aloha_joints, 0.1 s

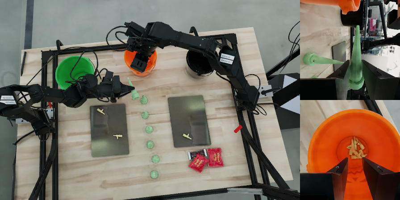R joints -29 131 120 -62 0 -1, 253 -9 127, 15 27 -95, 88 -48 0, 21. L joints 22 96 27 53 19 -85, 99 50 132, 3 -97 -26, 1 -26 97, 17. Camera -194 -6 1035, 25 -2 -97, -11 -99 -1
[0.390, 1.671, 0.478, 0.919, 0.335, -1.476, 0.21, -0.504, 2.286, 2.097, -1.081, -0.002, -0.011, 0.26]

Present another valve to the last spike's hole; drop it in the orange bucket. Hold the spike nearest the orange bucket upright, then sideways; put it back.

[0.390, 1.672, 0.478, 0.919, 0.335, -1.475, 0.00, -0.503, 2.274, 2.086, -1.073, -0.001, -0.011, 0.26]
